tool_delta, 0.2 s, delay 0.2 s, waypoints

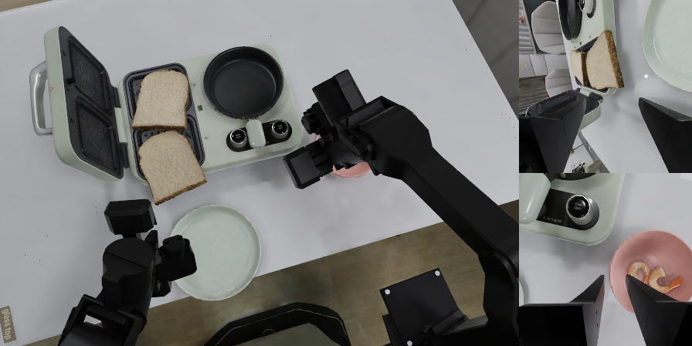R 119 672 263, -15 95 28, 88 0 47, 25. L -191 641 130, -7 60 80, 4 80 -60, 64. Camera 766, -1 95 32, 100 1 0

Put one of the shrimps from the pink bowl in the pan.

R488543501501488539501 L534488525503501499502
